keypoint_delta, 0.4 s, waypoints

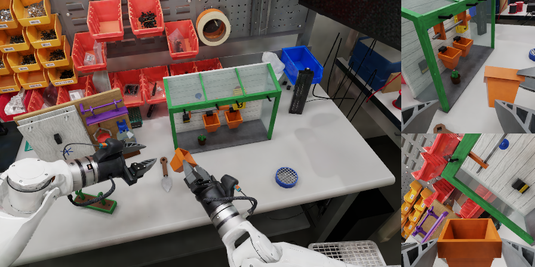R -54 646 478, -51 -12 85, 47 79 39, 55. L -169 597 486, 69 40 60, 62 9 -78, 50. Camera 774, -3 73 69, 100 3 0

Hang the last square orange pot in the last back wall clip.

R501490539519577522497499488 L426495477489495540435512530
